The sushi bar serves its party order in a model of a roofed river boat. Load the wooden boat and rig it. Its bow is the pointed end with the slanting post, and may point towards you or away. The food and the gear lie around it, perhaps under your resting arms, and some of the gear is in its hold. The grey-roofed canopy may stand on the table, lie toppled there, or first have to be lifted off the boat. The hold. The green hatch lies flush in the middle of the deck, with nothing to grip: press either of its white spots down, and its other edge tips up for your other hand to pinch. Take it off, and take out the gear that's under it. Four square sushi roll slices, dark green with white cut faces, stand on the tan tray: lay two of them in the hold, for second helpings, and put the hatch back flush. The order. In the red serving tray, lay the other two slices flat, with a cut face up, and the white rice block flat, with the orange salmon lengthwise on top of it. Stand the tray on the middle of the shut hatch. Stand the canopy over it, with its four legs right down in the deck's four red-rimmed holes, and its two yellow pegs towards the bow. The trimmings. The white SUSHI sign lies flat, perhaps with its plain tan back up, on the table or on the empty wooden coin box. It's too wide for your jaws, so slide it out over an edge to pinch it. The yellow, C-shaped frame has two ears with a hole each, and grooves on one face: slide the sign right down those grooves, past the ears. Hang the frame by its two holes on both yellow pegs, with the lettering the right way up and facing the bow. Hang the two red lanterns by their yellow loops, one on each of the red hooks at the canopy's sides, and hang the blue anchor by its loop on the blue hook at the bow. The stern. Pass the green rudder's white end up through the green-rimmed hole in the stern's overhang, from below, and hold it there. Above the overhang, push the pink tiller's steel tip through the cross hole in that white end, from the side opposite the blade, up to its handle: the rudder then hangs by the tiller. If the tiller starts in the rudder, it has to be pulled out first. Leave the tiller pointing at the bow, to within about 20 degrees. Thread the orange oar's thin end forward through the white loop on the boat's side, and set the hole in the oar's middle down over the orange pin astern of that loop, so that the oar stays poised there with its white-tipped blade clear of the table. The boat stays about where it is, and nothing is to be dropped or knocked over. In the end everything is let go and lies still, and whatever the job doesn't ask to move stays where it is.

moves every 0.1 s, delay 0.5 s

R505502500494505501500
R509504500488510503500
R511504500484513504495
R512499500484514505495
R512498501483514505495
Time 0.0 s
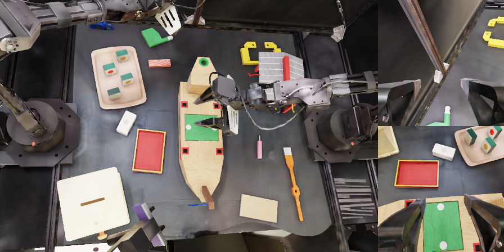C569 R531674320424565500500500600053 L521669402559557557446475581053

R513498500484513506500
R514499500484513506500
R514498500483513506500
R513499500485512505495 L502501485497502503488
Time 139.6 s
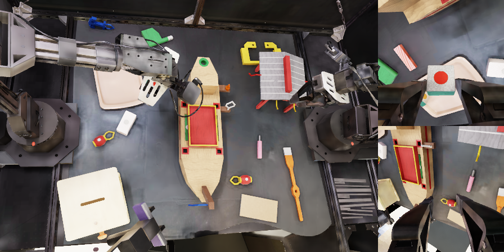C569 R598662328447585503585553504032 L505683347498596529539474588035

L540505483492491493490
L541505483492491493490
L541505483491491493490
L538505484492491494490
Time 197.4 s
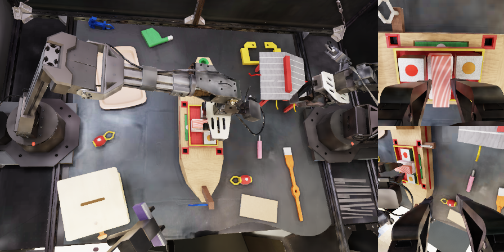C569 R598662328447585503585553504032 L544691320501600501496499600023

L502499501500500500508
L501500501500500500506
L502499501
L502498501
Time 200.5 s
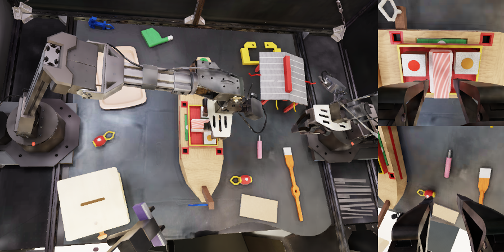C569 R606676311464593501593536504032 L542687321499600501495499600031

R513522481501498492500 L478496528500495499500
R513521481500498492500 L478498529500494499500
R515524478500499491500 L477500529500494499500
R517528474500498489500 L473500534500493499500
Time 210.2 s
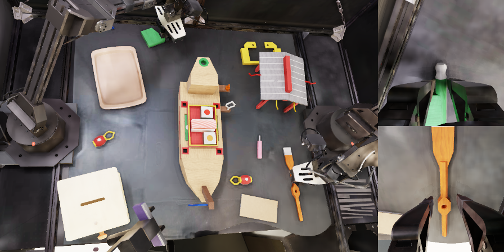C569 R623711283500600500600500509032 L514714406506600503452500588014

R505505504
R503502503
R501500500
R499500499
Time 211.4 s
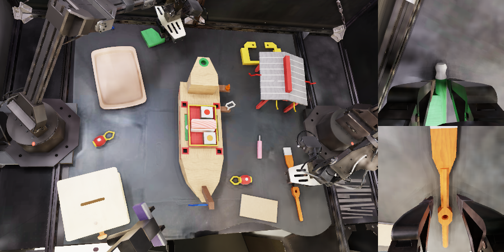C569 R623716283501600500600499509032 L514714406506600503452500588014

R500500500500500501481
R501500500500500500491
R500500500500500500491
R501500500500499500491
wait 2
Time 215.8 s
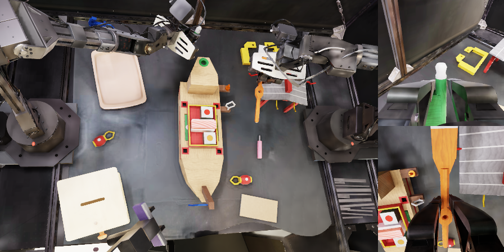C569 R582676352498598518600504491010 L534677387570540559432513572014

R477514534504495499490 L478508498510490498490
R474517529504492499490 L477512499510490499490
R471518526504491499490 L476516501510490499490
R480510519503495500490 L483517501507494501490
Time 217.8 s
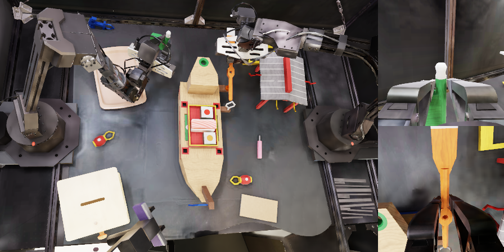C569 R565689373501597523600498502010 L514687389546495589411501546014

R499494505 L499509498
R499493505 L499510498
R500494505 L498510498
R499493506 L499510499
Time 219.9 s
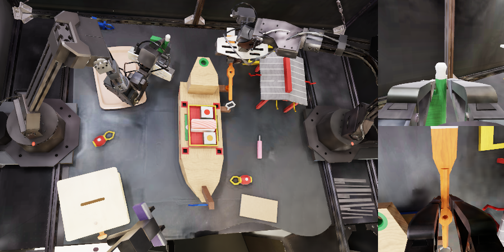C569 R565689373501597523600498502010 L514691389546493588411500546014

R499493506 L499518497
R499493505 L498517497
R499493505 L498513497
R499493505 L498511497
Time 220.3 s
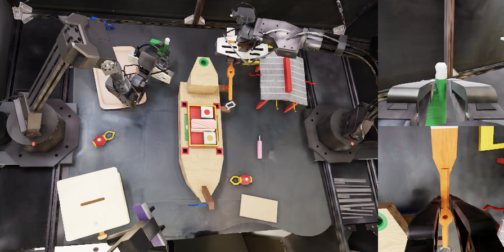C569 R565689373501597523600498502010 L514695389546494588411500547014

R500493505 L498508498
R499493505 L497507499
R499493505 L497507499
R500493505 L497507499
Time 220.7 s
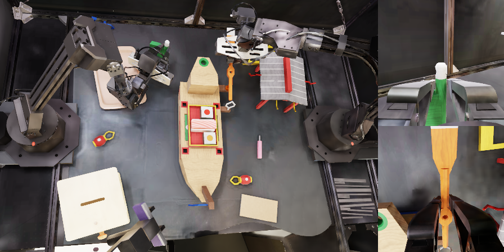C569 R565689373501597523600498502010 L514698389546494588411500546014

R499493505 L497506499
R499493505 L497507499
R499493505 L497506499
R500493506 L496506499
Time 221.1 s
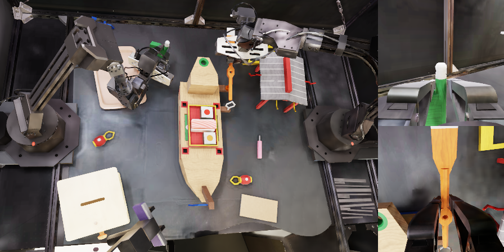C569 R565689373501597523600498502010 L514698389547494588412500547014

R499493505 L497506499
R499494505 L496507499
R500493505 L497506499
R499493505 L497506499
R499493505 L496507499
R499493505 L497506499
R499493505 L496506499
R499493506 L496506499
R500494505 L496506499
R499493505 L497506499
R500493505 L497506499
R500493496 L497506499500499502522
R502493487501500503490 L497506499500499502522
R501496481498499503490 L494503494500500502517
R499496478496499503490 L492500490
R501502482493500502490 L488497481
R502506486491500502490 L485493475
R502503492493500501490 L487493483498508504500
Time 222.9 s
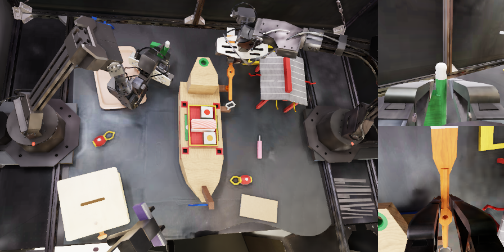C569 R566689373502597523600498502010 L514698389547494588412500547025

R502500498497501501490 L490493494497515507500
R501497501 L489495504496518509500
R498495501501500502490 L488496507496519510500
R499495502 L490497504496520511500
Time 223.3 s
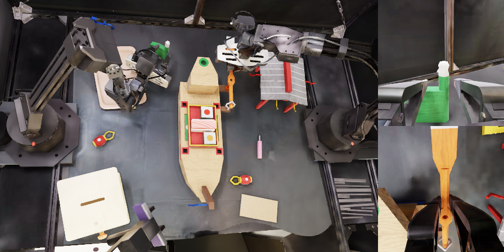C569 R566691367501598518600499502010 L512698386546494588411498546034

R499494502 L492498501496520511500
R499494502 L492498501496520511500
R499495502 L493500500496520511500
R499494501 L493500500496519510500
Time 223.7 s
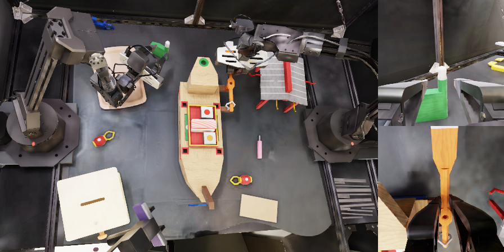C569 R566692364500599512600499503010 L510695383559499581419496559034

R499494501 L494499501496518509500
R500494502 L495497502497518509500
R499495501 L495497504498517509500
R499495502 L495497505498517509500
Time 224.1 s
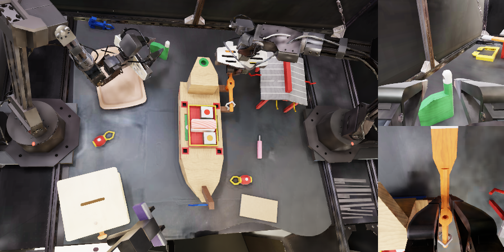C569 R566692364500599512600499503010 L507692386577511562438491578034

R499495501 L495497506498517509500
R500495502 L495496506498518509500
R499495502 L494495507498518509500
R499494502 L498493507498520507500
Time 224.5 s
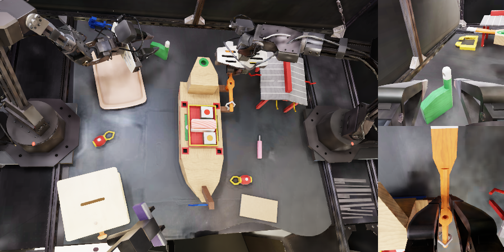C569 R566692364500599512600499503010 L505691386587523543458490590034

R499495501 L502491507499521505500
R499495501 L502497507499522506500
R499494502 L498504508498522509500
R500495502 L494513509498521512500
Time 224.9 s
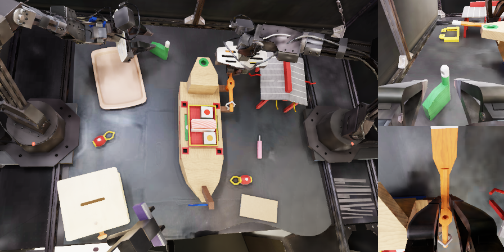C569 R566692364500599512600499503010 L504689387591532526476491597034

R500495501 L492518511499519513500
R499494502 L492526512500518513500
R500495501 L493528512500516511500
R499495501 L494524511500512509500
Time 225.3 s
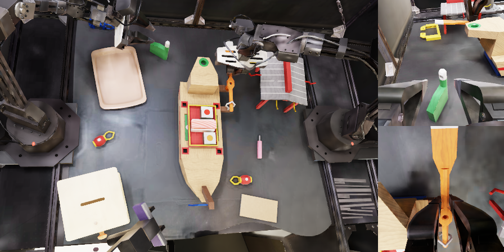C569 R565692364500599512600500503010 L504686389591541499505492600034

R500495501 L498520509500509506505
R500495501 L500517507500507505505
R500495501 L503515506501506503500
R500495502 L503513504500505503500
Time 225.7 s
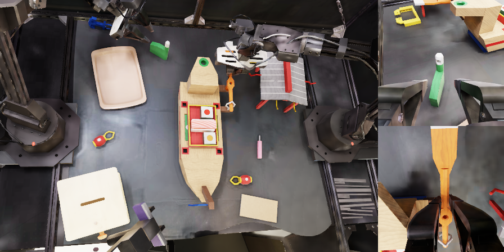C569 R565692364500599512600500503010 L502691391582553479527496596034

R500495501 L504511503500504502500
R500495501 L505510501500504501500
R499494501 L505510501500504501500
R500495501 L505509502500505501500
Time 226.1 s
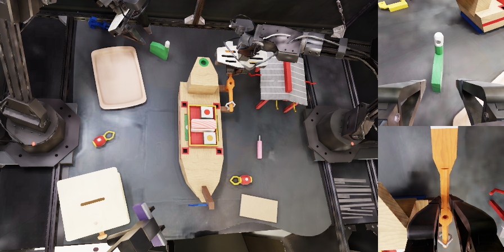C569 R565692364500599512600500503010 L499699394573561469540498592039

R500495501 L504507502500504501500
R500495501 L505504500
R500495501 L505502500
R500495501 L504501500
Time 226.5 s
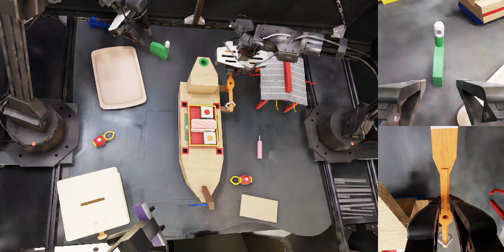C569 R565692364500599512600500503010 L499702395570563466544499590039

R500495501 L504501501
R500495501 L504502500
R500495501 L505501500
R500496501 L504501500
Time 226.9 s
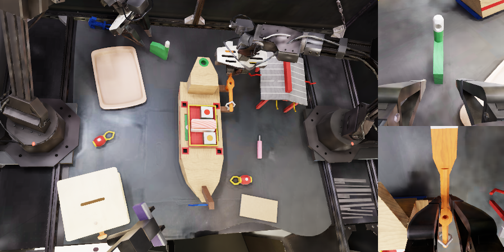C569 R565692364500599512600500503010 L499704395567565464548500588039

R500498500 L504501499
R500498501 L504502500
R501498500 L504502499
L504501501
L504502500
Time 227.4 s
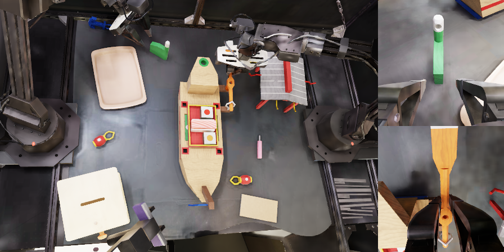C569 R565692364499599513600500503010 L499704396567565464548500588039

L504501500
R500498500 L504501500
L504501499
L504501499
L503500500
L502500500
L502499501
L502500501
L502500500
L502499500
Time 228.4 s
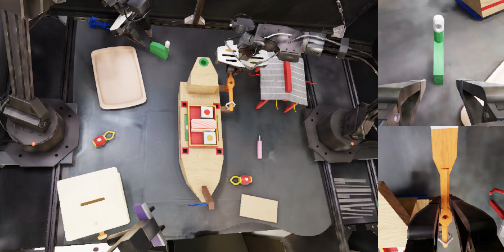C569 R565691364499599513600501503010 L500705395567565463548500588039

hold
L502500500
hold
L502500500
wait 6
R502505500499501499490
R503509500498500499490
R503512500497501498490
R504516500496501498490
R504515499496501498490
R503514499497501498490
R501515499493500498490
R500516499489500498490
R499516500487501499490
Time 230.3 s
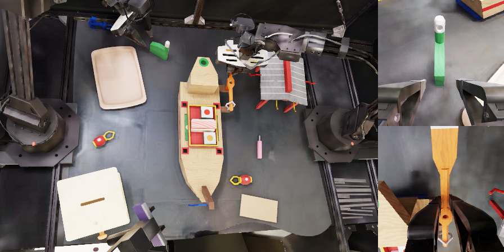C569 R565691365498599512600501503010 L500705395567564463548500588039

R499516500487501499490
R499515499489500499490
R500512499493500499490
R499509500496501499490
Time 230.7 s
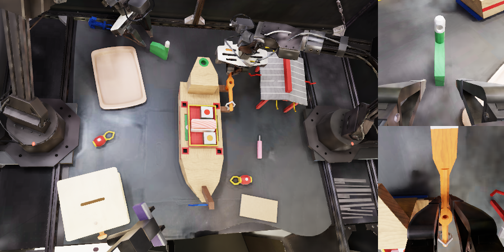C569 R565693365498600508600501503010 L500705395567564463548500588039

R500509498
R501510498
R500509498
R500509498
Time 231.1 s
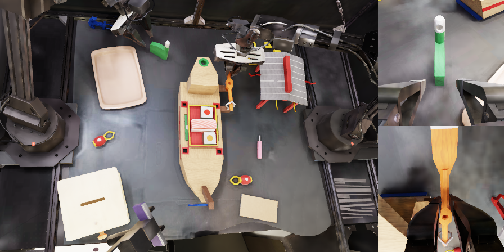C569 R565696365499600496600501503010 L500705395567564463548500588039

R501509498
R500509498
R501509499
R501509498
R500509498
R501509499
R501509498
R501509499
R501509499
R501509498
R500508498
R500512497
R500514496
R501514496
R501513497
R501512497
R501512497
R501512497
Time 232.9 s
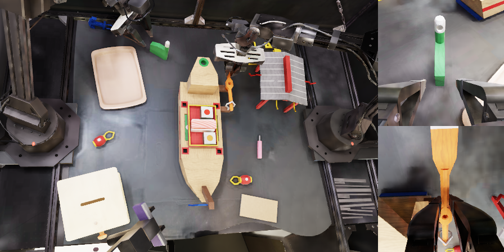C569 R565696364499600495600502503010 L500705395567564463548500588039

R501512497
R501510498
R502506498
R502504498
R501504497
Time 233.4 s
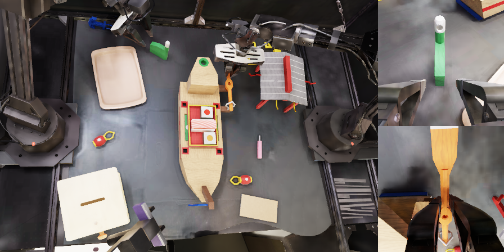C569 R565696364498600494600502503010 L500705395567564463548500588039

R501504498
R501504498
R502504498
R501504498
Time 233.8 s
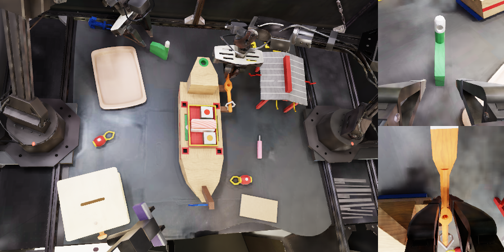C569 R565698364499600494600501503010 L500705395567564463548500588039

R501504498
R501504498
R501504498
R501504498
R501504498
R501504498
R502504499
R501504498500500499514 L507507494
R501504498500500499512 L514515488
R501496499500500499509 L516517485
R502488499 L514517484
R502482500 L510514489
R499476501 L507513491
R503472490502500501500 L503510494
R509469479502500500500 L501507494
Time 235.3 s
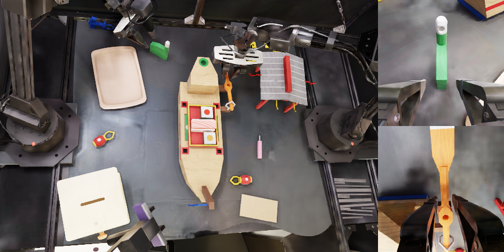C569 R565699364499600494600501502020 L503707394568564464548498588039

R513469471503500500500 L498505496
R516476464503499498508 L498503498
R518481462503500497508 L499502499499499500500
R518484462503500497505 L499500500
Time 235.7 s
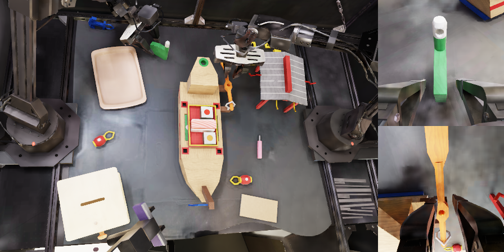C569 R567696363502600493600498502020 L508710392568564464548498588039

R519488462504500497500 L499500501
R520492461504501497500 L499500501
R519496462505501497500 L499502499
R518501462505501497506 L498502500499499500461
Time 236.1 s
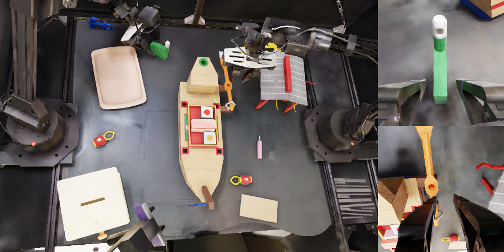C569 R571688355503600496600497500025 L508711392568564464548498588039

R517506462506501498506 L498502500499499501461
R517510463506500498500 L498502500500499501475
R516513464507500499500 L499501500500499500486
R516516464507500499500 L498501500500499500486
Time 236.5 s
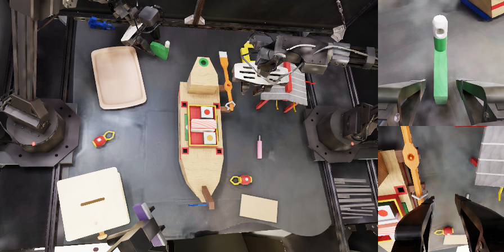C569 R577685344506600500600494498027 L508711392568564464548498588039

R514517465508500499500 L497501500499499501486
R514519467508499500500 L498501499
R514520467507498501500 L498502500
R513521470506498501500 L498501500
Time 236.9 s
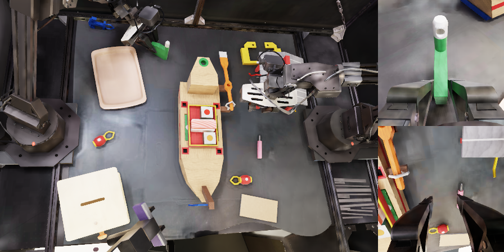C569 R583687330508599507600492494033 L508711392568564464548498588015

R510515481505499500500 L498501500
R510514485504499500500 L498501500
R511514487504499499500 L498501499
R511514486504498499500 L498501499
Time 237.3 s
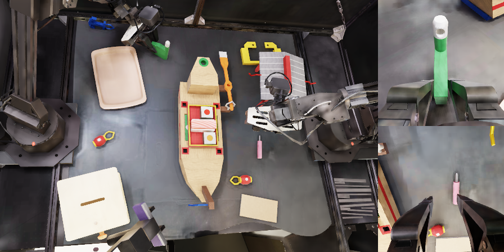C569 R588693318507598516599494491033 L508711392568564465548498588015

R510512488503498499500 L498501500
R510511491503499499500 L498501499
R509510494503499499500 L498502499
R508509494503499499500 L498501499
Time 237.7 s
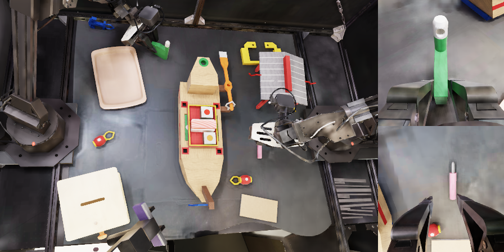C569 R591697311504598521600498491033 L508711392568564465548498588015

R507508494503498499500 L498501499
R507508495502499498500 L498501500
R508508496502499498500 L498502498
R507506498 L498501500
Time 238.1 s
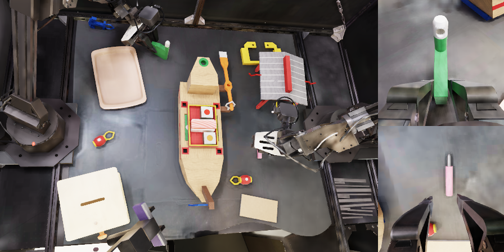C569 R593700307502597523600500492033 L508711392568564465548498588015

R505505500 L498502499
R505504500502499498500 L498501500
R505504501502499498500 L498501499
R505504501502499498500 L498501499
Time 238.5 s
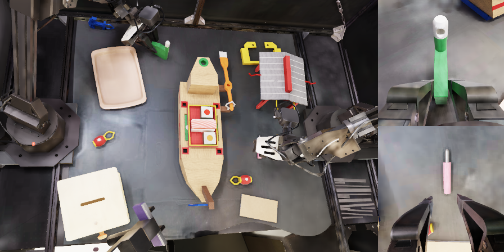C569 R594702305501597524600501492033 L508711392568564465548498588015

R504503502502499498500 L499501499
R505504501502499497500 L499501499
R505503501501499497500 L499501499
R504503500 L498501500
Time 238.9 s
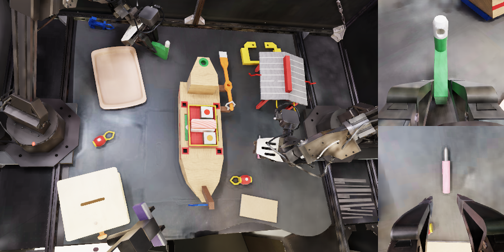C569 R594702304500597525600502492033 L508711392568564465548498588015

R504503500 L498502499
R504503501 L498501500
R504503502 L498502499
R504503501 L498502499
R506513504502500497500 L498502499
R506521507502502497500
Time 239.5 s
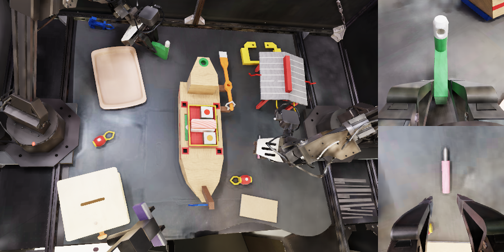C569 R594703304501597525600501492033 L508711392568564465548498588015

R506521508502502497500 L498501500
R506519508502501497500 L498501500
R506518509502501497500
R505517508502501498500 L498502499
R505512506
R505510506 L499501499
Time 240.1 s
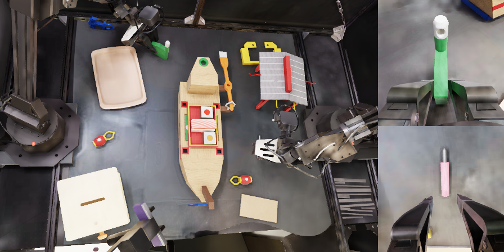C569 R595706304502597525600500492033 L508711392568564465548498588015

R505510507501500497500 L498501500
R505511507501501497500
R505510506 L498501499
R506508505502500498500
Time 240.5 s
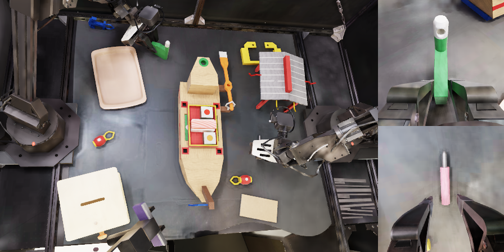C569 R595711306502597526600500491033 L508711392568564465547498588015

R505505504
R504502504
R503501502501500498500
R502501502
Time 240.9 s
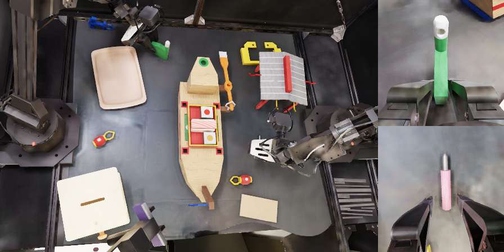C569 R595714306502597525600500490033 L508711392568564465547498588015

R502501502
R502501501
R503501502
R502501502
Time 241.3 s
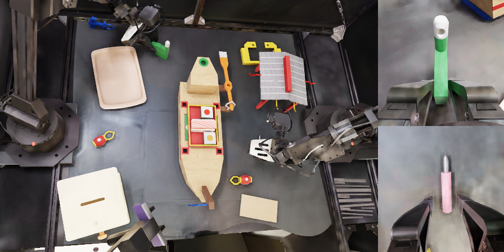C569 R595715307502597526600500490033 L508711392568564465547499588015

R502501502
R502501501
R502501502
R503501502
R503501502
R502501502
R502501501
R502501502
R502501502501500499467
R502501502500500499467
R501501502500500499480
R503501502501500498488
R503501502501500498488
R502501501501500499488
R502501502
R502501502
